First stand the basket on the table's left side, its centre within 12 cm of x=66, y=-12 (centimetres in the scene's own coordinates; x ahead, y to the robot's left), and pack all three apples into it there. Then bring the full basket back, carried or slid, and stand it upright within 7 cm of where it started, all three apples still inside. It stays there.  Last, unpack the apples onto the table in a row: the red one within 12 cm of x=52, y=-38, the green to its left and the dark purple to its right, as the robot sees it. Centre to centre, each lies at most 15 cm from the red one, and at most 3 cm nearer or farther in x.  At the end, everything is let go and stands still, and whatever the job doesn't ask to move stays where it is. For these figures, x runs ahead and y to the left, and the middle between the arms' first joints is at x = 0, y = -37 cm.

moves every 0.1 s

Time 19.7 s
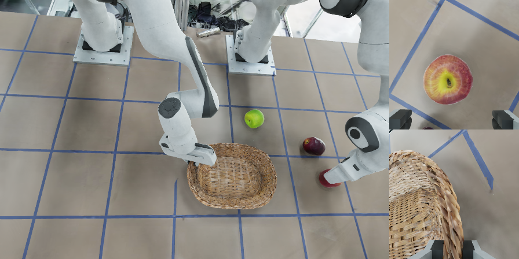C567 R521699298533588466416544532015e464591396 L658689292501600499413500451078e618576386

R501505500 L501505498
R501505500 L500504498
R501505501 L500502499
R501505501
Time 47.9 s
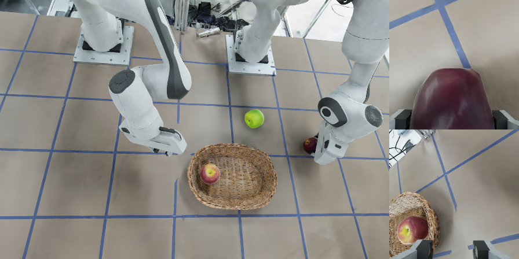C567 R493673300533588467416544532038e445565404 L653702321500600500459500409069e614567392

L495440500
L484429498
L473427496
L461443495501496498500
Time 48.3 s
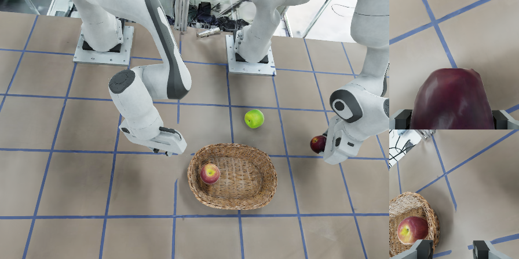C567 R493673300533588467416544532038e445565404 L650685316499600499458498409069e611561398

L455461497501492498500
L453479498502491498500
L454490498502491498500
L456495497502491498500
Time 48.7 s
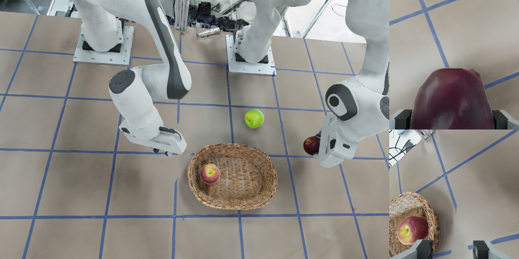C567 R493673300533588467416544532038e445565404 L635678312498600499463498407069e605557402

L457496495502492497500
L457495493502492497500
L457495491501492497500
L457494489501492498500
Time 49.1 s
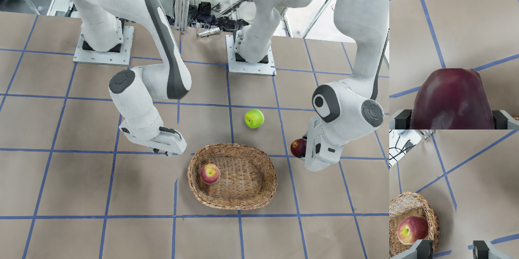C567 R493673300533588467416544532038e445565404 L621678309498600500469499405069e600557401

L457495487501492498500
L457496485501492498500
L457497484501492497500
L457499483501492497500
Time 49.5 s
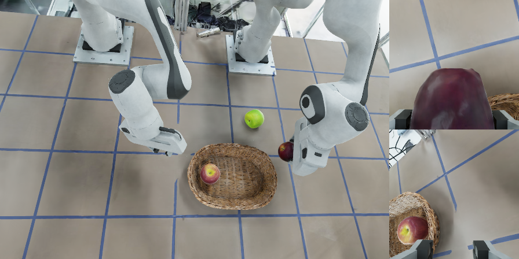C567 R493673300533588467416544532038e445565404 L607676305498600499474499403069e596558401

L458500482501492497500
L458500482501492497500
L458500481501492497500
L458500481501492497500
